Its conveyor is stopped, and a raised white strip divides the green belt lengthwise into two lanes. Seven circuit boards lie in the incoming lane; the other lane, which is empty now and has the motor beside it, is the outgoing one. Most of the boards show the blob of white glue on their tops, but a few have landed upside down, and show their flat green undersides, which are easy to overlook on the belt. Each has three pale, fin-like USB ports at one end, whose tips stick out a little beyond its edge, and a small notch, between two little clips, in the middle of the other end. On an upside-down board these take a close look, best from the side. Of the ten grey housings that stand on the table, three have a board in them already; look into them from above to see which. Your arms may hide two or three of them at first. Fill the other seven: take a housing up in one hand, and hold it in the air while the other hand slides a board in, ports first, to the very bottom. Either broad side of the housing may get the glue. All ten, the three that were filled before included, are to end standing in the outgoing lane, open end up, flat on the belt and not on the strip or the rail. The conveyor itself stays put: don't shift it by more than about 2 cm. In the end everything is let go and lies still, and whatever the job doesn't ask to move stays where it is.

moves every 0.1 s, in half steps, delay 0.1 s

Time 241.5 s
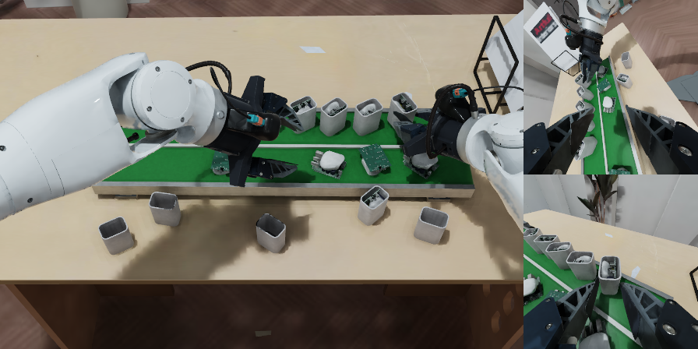C555 R551702423461557572588500548030e584640299 L505679389568570522478548415050e410618316

R498512494 L504488504
R498508496 L504490504
R498506496 L504490504
R498506496 L504490504
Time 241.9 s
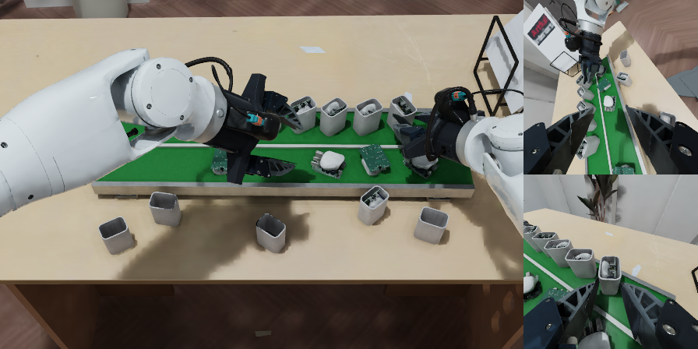C555 R551703422461557572588500548030e584640299 L505679389568570522477549416050e410617316

R496506496 L504490504
R496504496 L502492504
R498504498 L502494504
L500496502
hold
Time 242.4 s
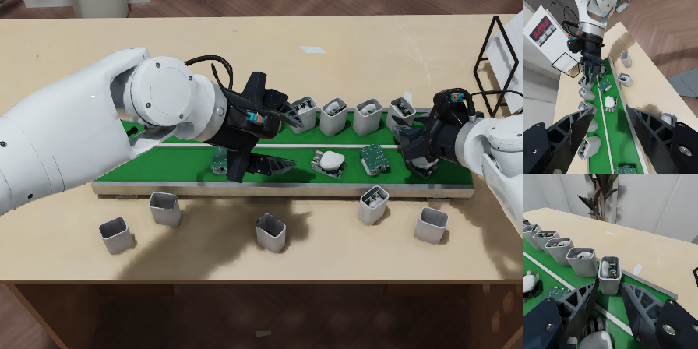C555 R551703422460557572588501548030e584640299 L505678390569569522477550416050e410617316

hold
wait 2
R500502500500500500514 L496502500502504506500
R500500500500500500510 L494504502504510510500
R500490498500500498508 L486512505509520518500
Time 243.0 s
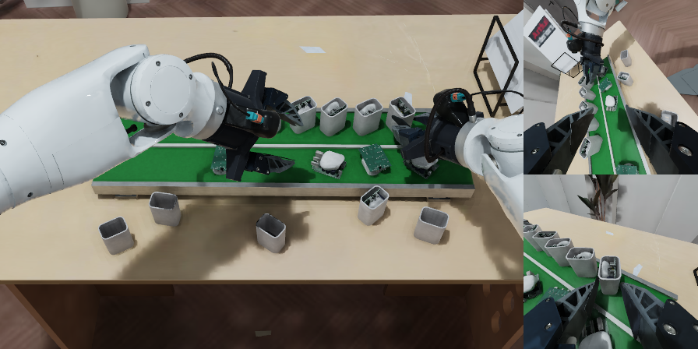C555 R550703422460558572588501548039e584640299 L505678390567571521472551418050e411616317

R500478500 L476518507513524523500
R502452502 L472518509515526525500
R504432502 L472520509515526525500
R506430492502508502516 L472520509513526525500
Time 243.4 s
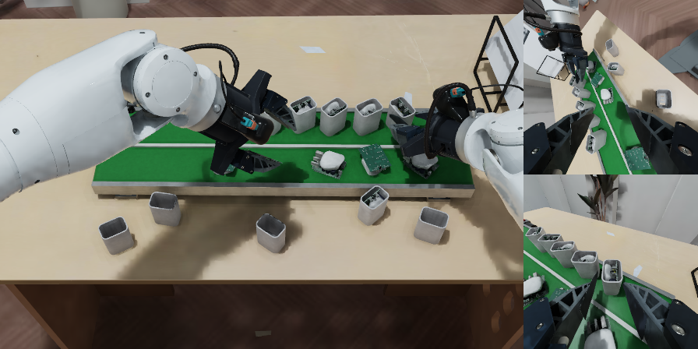C555 R550697421461559571588500548039e587639297 L500681392558579518449552431050e414613319

R507444478500514500516 L472520507513526525500
R506480450498520500510 L472518509513524523500
R507502432496524500500 L474518507513522521500
R503518438496518500500 L480512505509514516500
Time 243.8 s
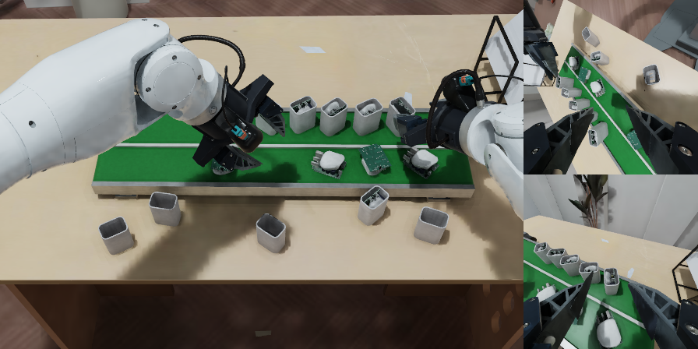C555 R552691414472560575594501534054e593640289 L494685393547587516430548447050e416610321

R503518440496516500500 L484512505509514516500
R507518434496522500500 L480514507509518520500
R505516434496518500500 L482514505509518518500
R501520432496518500500 L480512507509518518500
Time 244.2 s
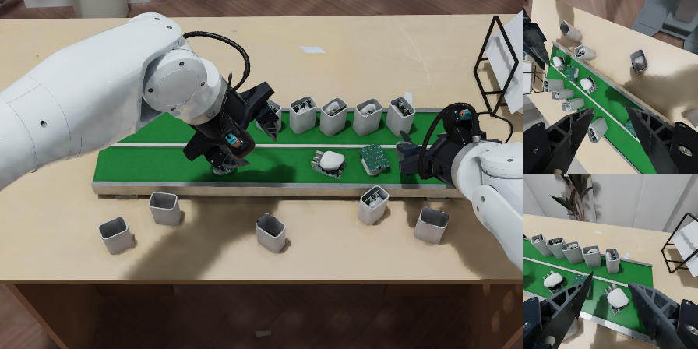C555 R553694402482561577598502522054e597644278 L491687394539590517419543459050e418608322

R507518430496524500500e501526444 L478514507511520517500
R501516440496518502500e498524452 L482512507509516516500
R499518442494520502500 L478516505511518517500
R503516442494528500500 L476516507513522521500
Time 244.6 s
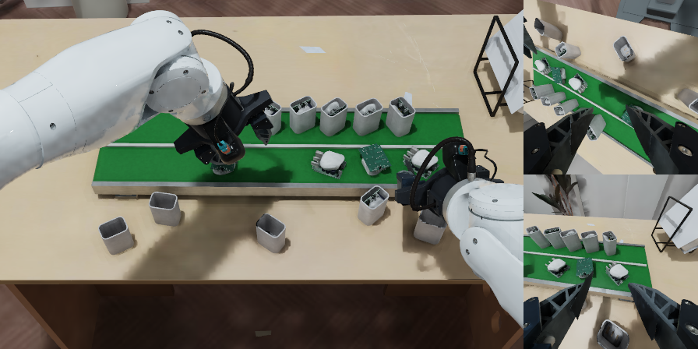C555 R556697391495564577600501505054e597648270 L487689396530593520410535474050e419607323

R494510458496518502500 L484512501507514514500
R494508466498518502500 L486512503509516516500
R504504468498524500500 L480516505511522519500
R493506472496516502500 L488512501507516514500
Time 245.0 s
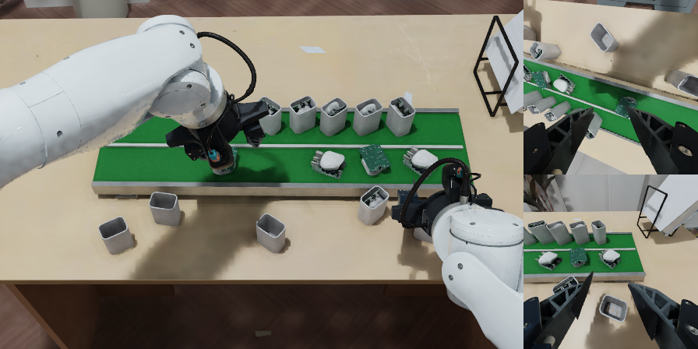C555 R556699382508566575599500489054e594652265 L483692397521595523404524489050e420606323

R495504478496518502500 L486510503509514514500
R501502480498522502500 L482512505511518517500
R493502482498518504500 L484514503507516516500
R497502486498518502500 L488510503507516514500
